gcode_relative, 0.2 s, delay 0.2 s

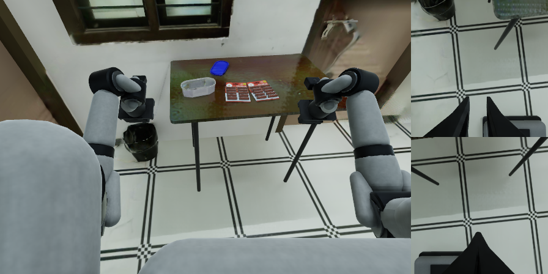R 582 -267 151, 46 1 -89, 0 -100 0, 0. L 587 268 155, 48 -2 -87, -1 -100 1, 17. Base. Camera 64 61 604, 70 0 -72, 0 -100 0

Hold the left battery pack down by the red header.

T2 G91 G1 X0.0 Y0.0 Z0.0 A0.0 B0.0 C0.0 S18.0
M100 (base) 10.0 -1.1 0.0
